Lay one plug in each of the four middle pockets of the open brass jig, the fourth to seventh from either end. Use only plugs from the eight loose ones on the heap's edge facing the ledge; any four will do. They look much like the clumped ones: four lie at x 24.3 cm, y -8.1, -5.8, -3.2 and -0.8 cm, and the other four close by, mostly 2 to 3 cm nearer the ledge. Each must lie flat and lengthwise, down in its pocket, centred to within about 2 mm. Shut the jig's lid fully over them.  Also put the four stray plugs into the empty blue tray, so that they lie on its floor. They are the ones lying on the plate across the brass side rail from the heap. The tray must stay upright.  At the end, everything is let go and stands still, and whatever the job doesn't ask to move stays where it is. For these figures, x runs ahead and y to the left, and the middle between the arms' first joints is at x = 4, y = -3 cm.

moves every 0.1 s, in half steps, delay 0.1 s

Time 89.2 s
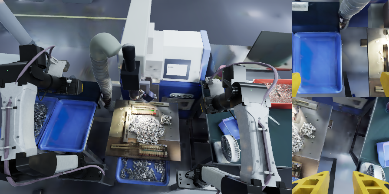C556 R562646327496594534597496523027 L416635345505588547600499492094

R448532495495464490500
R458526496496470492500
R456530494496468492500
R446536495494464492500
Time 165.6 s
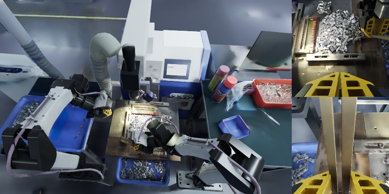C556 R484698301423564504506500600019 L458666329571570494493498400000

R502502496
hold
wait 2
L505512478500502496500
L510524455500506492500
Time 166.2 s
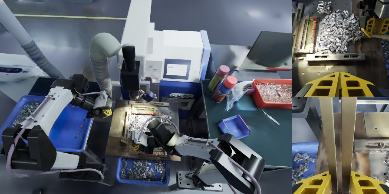C556 R484698301423563504505501600019 L458666330571570494493499400000

L514536425495508486500
L517538411497508482500
L521536409499508478500
L516522431497508480500
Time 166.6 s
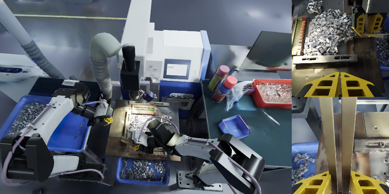C556 R484697301423563504506501600019 L459673319574567492490498400000

L523522433495508480500
L528526426497508478500
L531532410495508476500
L523520433493504480500
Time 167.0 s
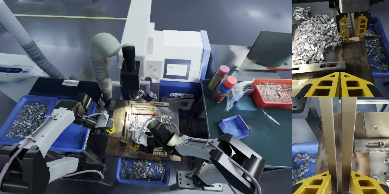C556 R484697301423563504506501600019 L463678309578561489485502401000

L534506454489500487500
L548498469491498490500
R500500500500500500517 L536498468486496493500
R500500500502500500517 L514506469476492497500
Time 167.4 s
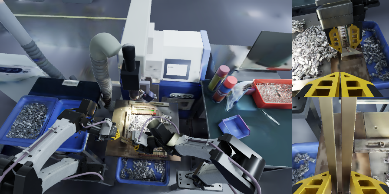C556 R485698301423564503506503600024 L470677305581557489481508402000

R498498504504500502512 L501512478478492499500
R491486512508498506500 L499510482486496499500
R491486512510498503500 L499510482490498499500
R491486511508498504500 L499510482492500498500
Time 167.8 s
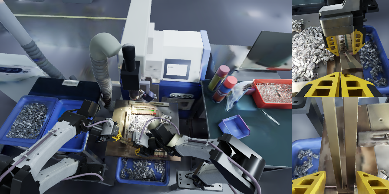C556 R486700299424565502507506600035 L470678304581557488485501401000

R491486511508498504500 L499506486494500496500
R491486511508498504500 L502502492
R509474510506498504500 L502500496
R528462509506500502500 L500498498
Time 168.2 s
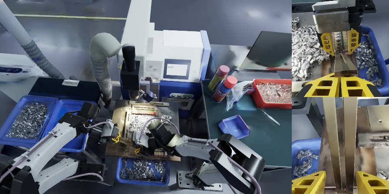C556 R486699300424565502506504600035 L470679303582556486485498401000

R542440504504498506500
R546426502505494510500
R544424500505490512500
R542420498507486514464 L512500499
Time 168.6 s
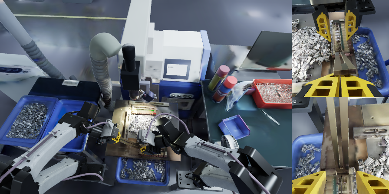C556 R495691300424565503508504600035 L470678302582555486485498401000

R542418496507484514464 L524500499
R538418494509484516488 L530500496
R530428496509484516500 L546506496492496506500
R524438495509486514500 L564512497492494508500
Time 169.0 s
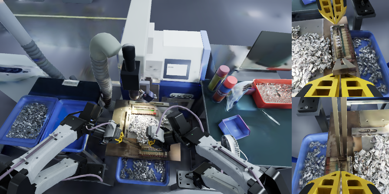C556 R503680300422563500504504600000 L476677302584553486481504402000

R516454495507488512500 L554514497489490511500
R506468496507490510500 L554528499483486515500
R500478496504492508500 L562538505485486515500
R500486494500496504500 L550540505487486515500
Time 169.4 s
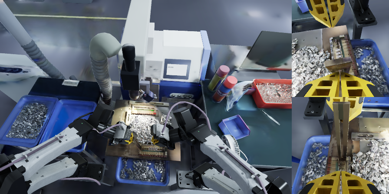C556 R505676300420560499499501600000 L489677301584551483478505403000

R500488496 L534540506489484515500
R500488498 L531536510493484512500
R520504497 L521528511495486512500
R538520496500498500500 L507524512497488512500
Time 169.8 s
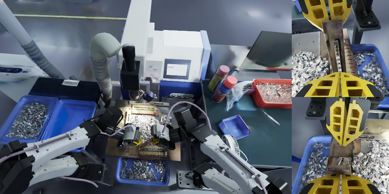C556 R506675300420560498499502600000 L495681300583553483480499402000

R552542493502498496500 L493514514501490510500
R555560487502494494500 L487508517500492508500
R553570483500492492500 L483504517502492506500
R547578482500492492500 L475492521504494504500
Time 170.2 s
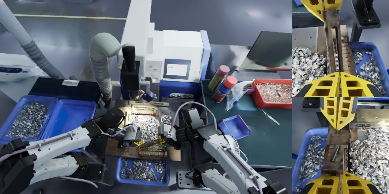C556 R515681301422562501502501600000 L493682299581556483482496402000

R543586480499492490500 L467484524506496502500
R539582478499492490500 L469478524508498498500
R535584480499492490500 L461462528512500495500
R533588482501494490500 L450454531512502493500
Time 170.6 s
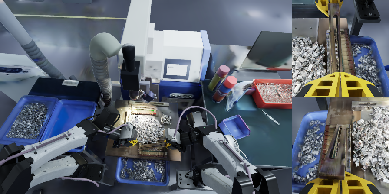C556 R522692301424565499500501600000 L486683300579558483486490401000

R531582480500494492500 L446444537518500499540
R527570477498496494500 L448440539524502503540
R529550478498496496500 L446444541527502511523
R531536478496496498500 L440452543529502515500
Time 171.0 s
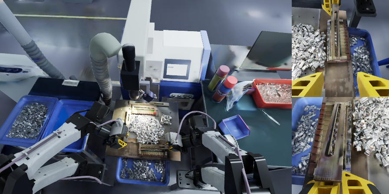C556 R526702301426567500500500600000 L475677302576562483489486401039

R535522480496494498500 L436458545529502519500
R535510480498494496500 L432466546529500525500
R526476503503494490540 L438474543527500525500
R519454519507494484540 L446482541523502523500
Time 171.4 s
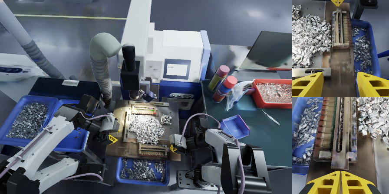C556 R532702299426568497500504600017 L465671306571569489493492401039

R515452525507496484522 L456488534519502521500
R507464522503498478500 L465490530515502517500
R501476514497498474500 L473490523513502513500
R499480510495500472500 L477492521511500511500
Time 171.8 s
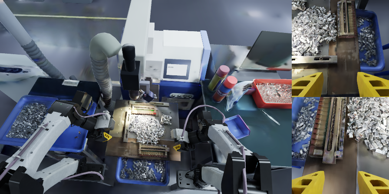C556 R533693304433574500497497600039 L460670308567574491493495400039

R500486508493504474500 L481492521509500512500
R502492504491506478500 L483492519509500512500
R502496504491506480500 L485492519509500510500
R500496502493506482500 L487492517506500508500
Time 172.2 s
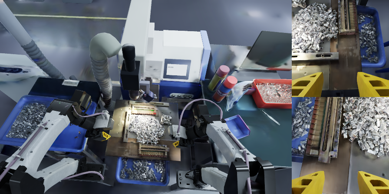C556 R532690307440580500497498600039 L459670308565575492492496400039

R500494502493504482500 L489492517506498508500
R500494502493504482500 L489492517506498506500
R500496502495504486500 L489492517506498506500
R502502498493504488500 L491494512504500506500
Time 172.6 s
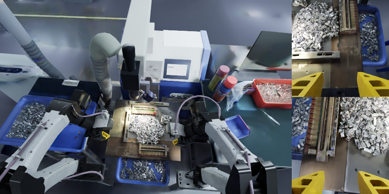C556 R532688309445583500497498600039 L458669309564576494493498400039

R502506494494502492500 L494498506
R502506494494502494500 L496500504
R502506494494502494500
R500506494494502494500
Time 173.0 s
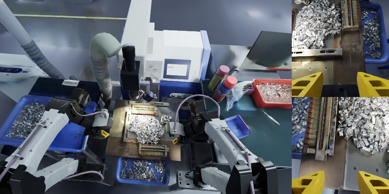C556 R532688308447584500498499600039 L457669310563578494492499400039

R500504494
R500504496
hold
hold
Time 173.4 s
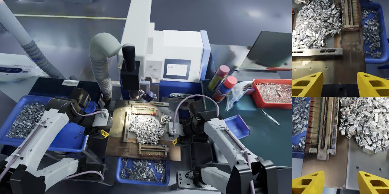C556 R532689308448586498499501600039 L457669310563578494492499400039

hold
hold
hold
hold
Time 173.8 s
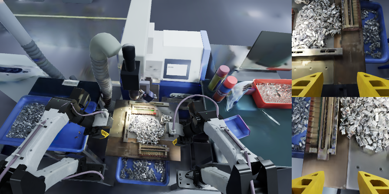C556 R532689308448586498499501600039 L457669310563578494492499400039

hold
hold
hold
hold
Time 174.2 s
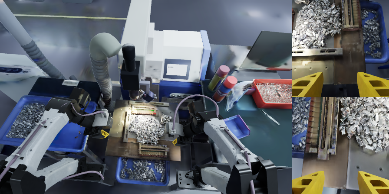C556 R532689308448586498499501600039 L457669310563578494492499400039

hold
hold
hold
hold
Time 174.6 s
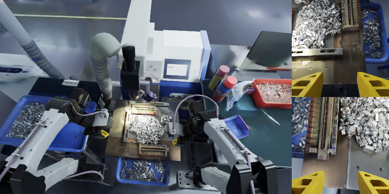C556 R532689308448586498499501600039 L457669310563578494492499400039

done
